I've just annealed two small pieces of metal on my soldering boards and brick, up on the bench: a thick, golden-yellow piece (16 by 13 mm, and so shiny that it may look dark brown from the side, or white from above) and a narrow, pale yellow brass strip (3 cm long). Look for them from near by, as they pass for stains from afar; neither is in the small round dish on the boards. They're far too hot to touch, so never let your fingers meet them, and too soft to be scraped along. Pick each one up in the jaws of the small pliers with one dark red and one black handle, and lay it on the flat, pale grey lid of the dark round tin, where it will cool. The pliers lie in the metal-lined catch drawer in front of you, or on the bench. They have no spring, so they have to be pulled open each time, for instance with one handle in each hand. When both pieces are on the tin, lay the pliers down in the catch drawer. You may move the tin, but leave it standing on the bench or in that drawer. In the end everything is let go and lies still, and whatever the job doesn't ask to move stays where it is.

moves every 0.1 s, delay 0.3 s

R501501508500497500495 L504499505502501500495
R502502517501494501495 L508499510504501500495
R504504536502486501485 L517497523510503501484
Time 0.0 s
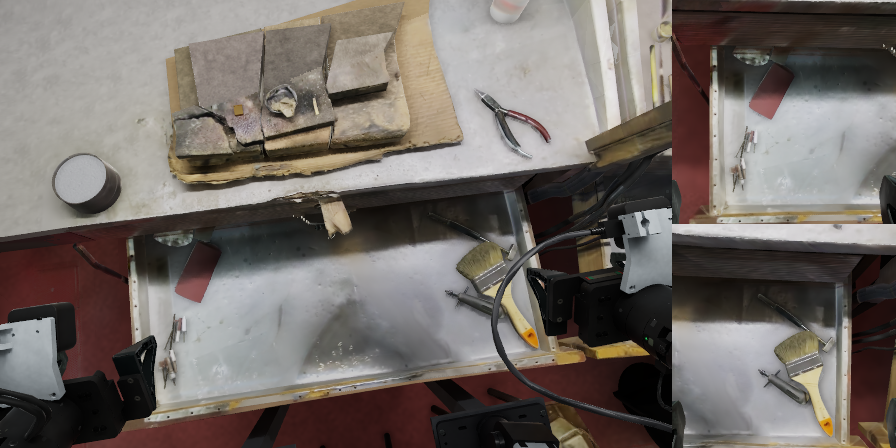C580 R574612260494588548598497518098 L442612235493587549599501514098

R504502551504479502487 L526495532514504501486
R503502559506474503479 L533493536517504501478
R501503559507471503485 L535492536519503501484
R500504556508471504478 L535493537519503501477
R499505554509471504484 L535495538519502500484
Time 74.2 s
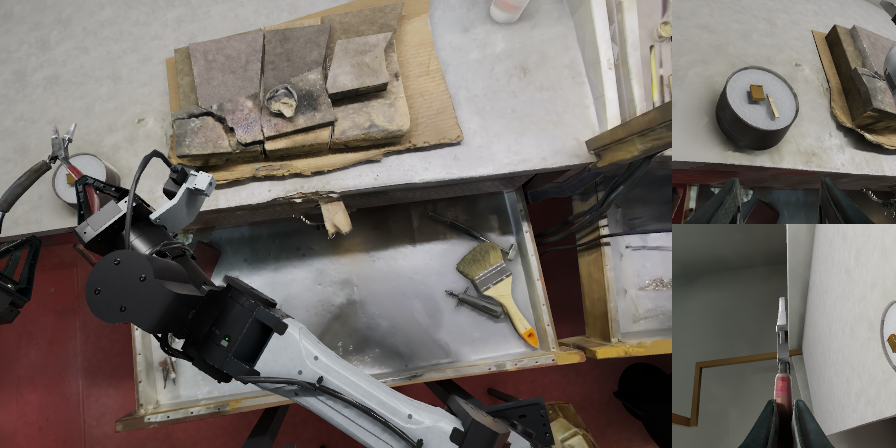C580 R433604283429514569501598481009 L409617267515552584591460509037

R531559463505484484492 L572453502493513517500
R529575465505484482492 L570458501493513521500
R526586465504483480492 L566466500493512521500
R524590464503482479492 L563473499492509520500
R525586464504482480492 L562476499492508519500
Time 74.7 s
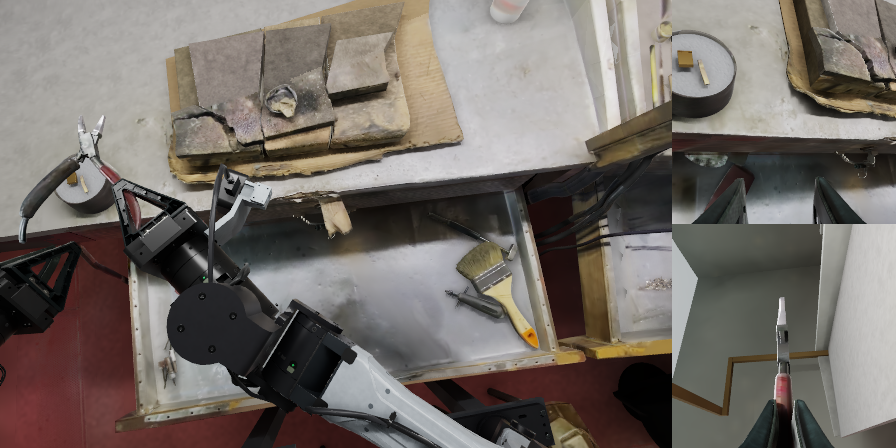C580 R452593279430500572491599491009 L428612264520565573594466505034

R526581464504482481492 L561480498493505518500
R525580464504482481491 L560485499494503517500
R524580465504482481492 L557495499493501515500
R522581466503482481492 L556503501493499514500
R509580468501482480491 L542504505498496509500
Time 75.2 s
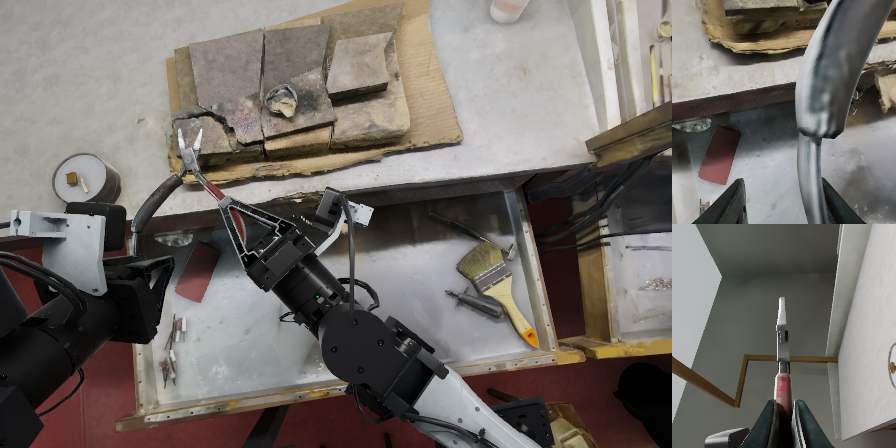C580 R478598275431490572488599502009 L457610259514583554599490490034

R496577470499482479491 L529501507503494505500
R481574472497482479491 L515494506506494501500
R474573474496482479491 L510493504505495499500
R471572475495483479491 L509489503505497498500
R472572476495484480491 L510487503506498497500
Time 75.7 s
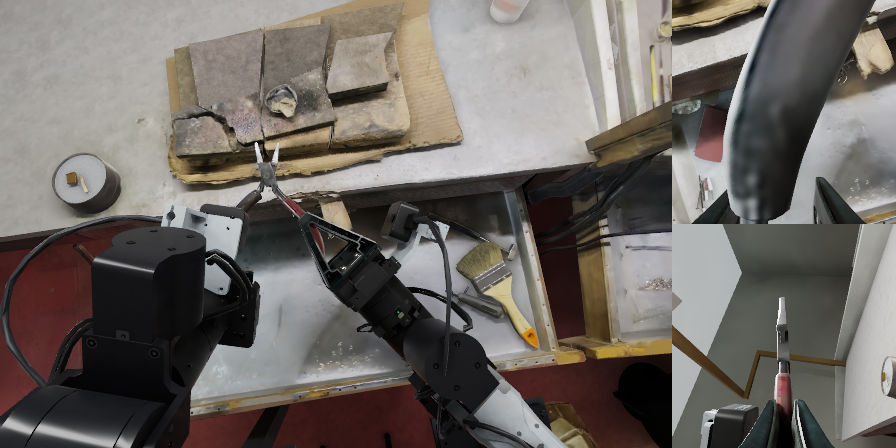C580 R496600272432482571486598512009 L475614257501590544599506486034

R472572477494485480491 L512488503505499496500
R472572477494485480491 L512488503505500496500
R475564480495486482491 L510488502505500497500
R479550483496488486491 L507489502505500497500
R485530486498491491491 L504489501504500498500
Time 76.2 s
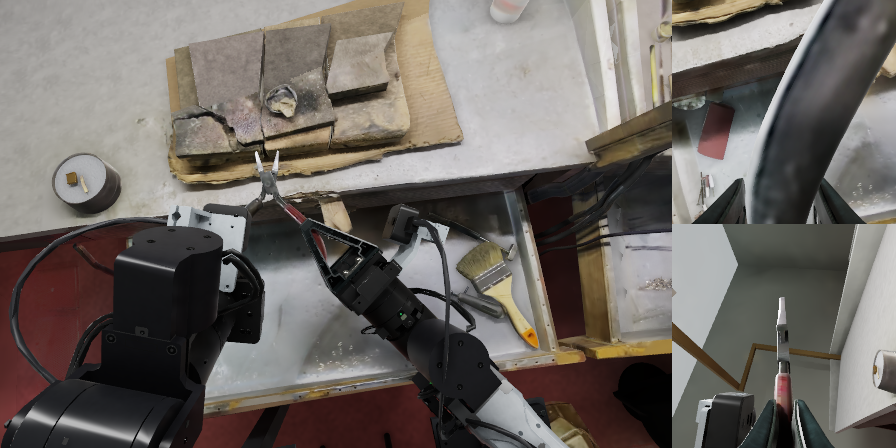C580 R495603271429484569489599511009 L475615257498589545599508489034

R491512490500493496491 L502491501503501498500
R496504494500496499491 L502494501
R499503498 L501498500
R500502500
hold
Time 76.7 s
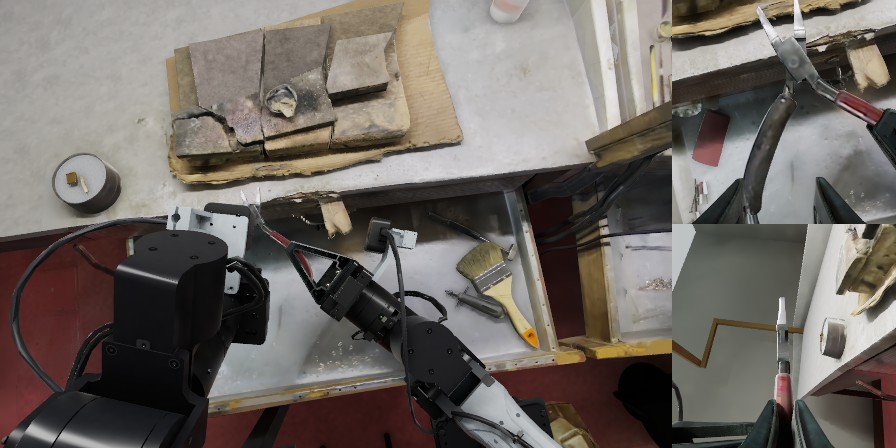C580 R490617266421497561502600507009 L477612258499588548599506490034

hold
hold
hold
hold
hold
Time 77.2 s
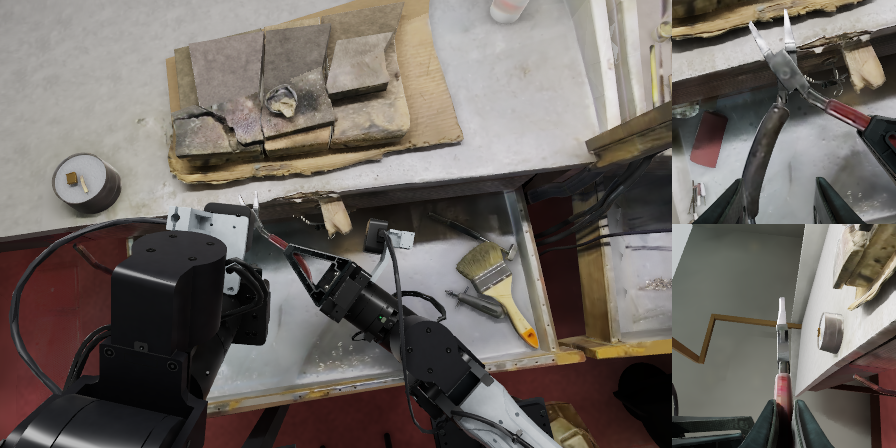C580 R489618266420498560503600507009 L477612258501587549599505490034

L498501500500503500500
L496501501501507500500
L493504502502513499500
L489509502501518499500
L490520499499519500500
L495527500498519500500
L499530498496514500500
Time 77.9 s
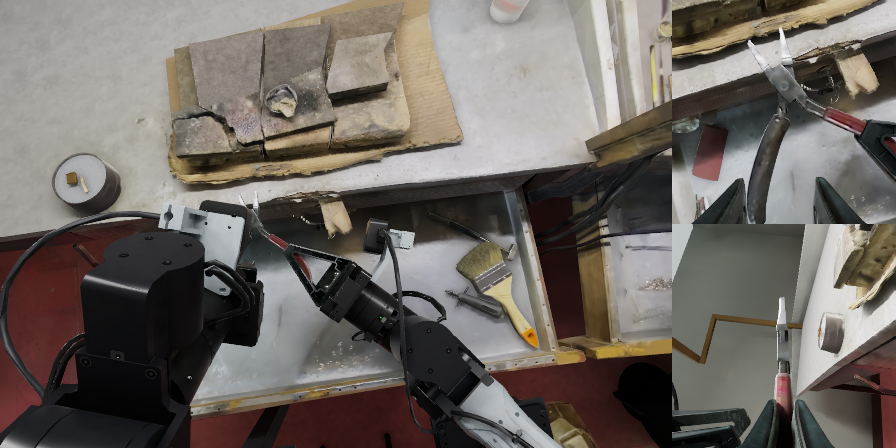C580 R489618266420498560502600506009 L476610259505585552598505482034

L500530497496510499500
L500525497497506499500
L499521496497503499500
L499516496497501500494
L499513496496500500494
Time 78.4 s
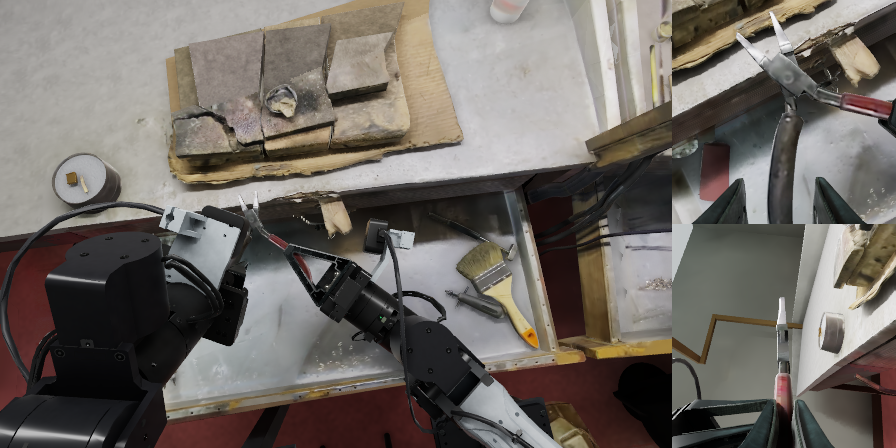C580 R489618266420498560502600506009 L473616260515584552594505466034

L498512497496500499500
L498512497496500499500
L498512497496500499500
L498512497496499500500
L499511498497500500471
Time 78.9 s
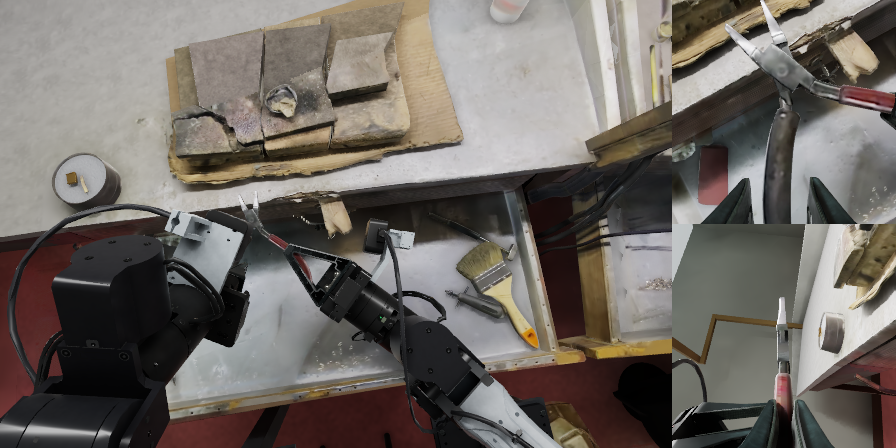C580 R489618266420498560502600506009 L473618259516584552593505463029

L499508499498500500471
L499504500499500500487
R500498501 L499503500499500500487
R501498501 L499502500499500500487
R501498501
